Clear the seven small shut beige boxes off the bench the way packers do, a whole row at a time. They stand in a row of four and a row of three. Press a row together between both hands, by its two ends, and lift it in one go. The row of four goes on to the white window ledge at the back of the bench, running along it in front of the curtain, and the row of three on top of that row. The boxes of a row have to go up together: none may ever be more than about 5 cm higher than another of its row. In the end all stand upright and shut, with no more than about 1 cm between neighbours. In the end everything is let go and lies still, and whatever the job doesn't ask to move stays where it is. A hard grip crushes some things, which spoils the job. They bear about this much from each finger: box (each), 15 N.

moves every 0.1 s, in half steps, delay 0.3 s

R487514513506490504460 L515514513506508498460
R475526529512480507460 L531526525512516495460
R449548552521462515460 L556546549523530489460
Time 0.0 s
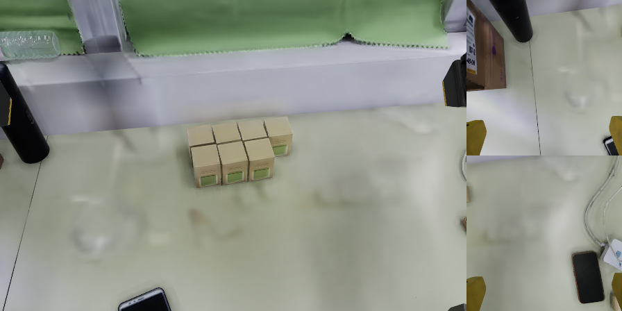C551 R585602355499589546600499504095 L412601347500590544600499501095

R431552571533448520460 L577550570537540486460
R414558590545436524460 L596554589549550482460
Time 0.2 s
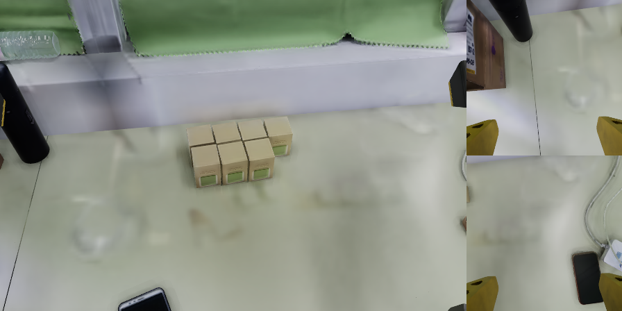C551 R584605356498589545600500506055 L413605348501590543600499500055

R401556603553426527474 L605554603559556479475
R397554611559420531490 L607550613565560477492
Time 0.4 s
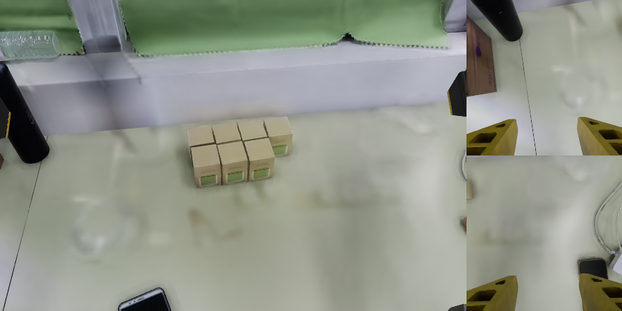C551 R581612359489588546599504515026 L418612350508589544600495491026

R394554617563418531500 L609546617569560475500
R394560615563418533500 L610542619571562475500
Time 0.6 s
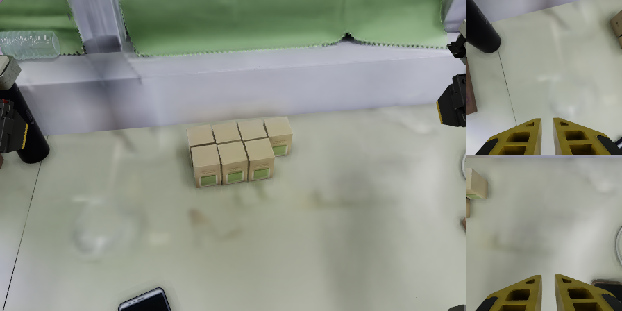C551 R575620364476583550595509530000 L425621355519585548597491479000

R391562607565416533500 L613546617571564475500
R393560599566416535500 L611548613571564473500
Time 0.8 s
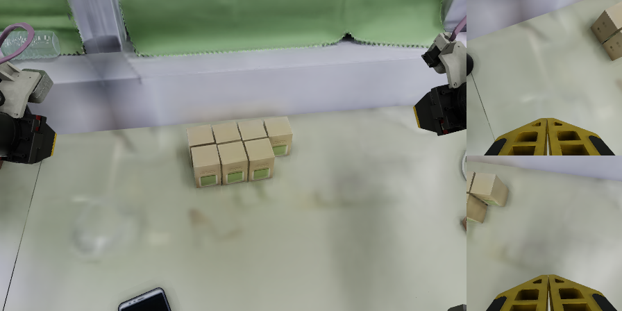C551 R571626369465578552589512543000 L431628359528581552594488468000

R396560591566416535500 L609548605573564473500
R402568579559430531500 L604548597569556477500
